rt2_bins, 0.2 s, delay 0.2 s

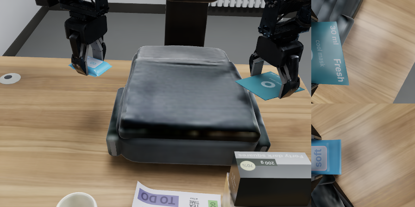R 304 -250 186, -1 0 -100, -88 48 1, 52. L 353 167 173, 0 0 -100, 89 45 0, 91. Camera 1016 -82 609, -80 -1 -60, -3 100 2

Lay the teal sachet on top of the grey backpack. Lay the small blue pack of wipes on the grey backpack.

0 123 140 128 128 127 126 155 126 119 129 128 126 130 53
